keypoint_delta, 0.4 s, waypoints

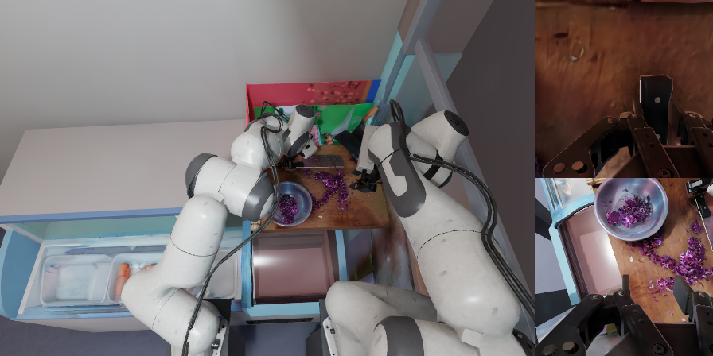R 249 820 473, -40 91 13, 29 0 96, 48. L 53 1119 721, -17 99 0, 0 0 100, 30. Camera 1136, -2 86 51, 100 2 0

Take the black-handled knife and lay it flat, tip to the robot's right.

R500500500499500496502500504 L499499500501500516500500486
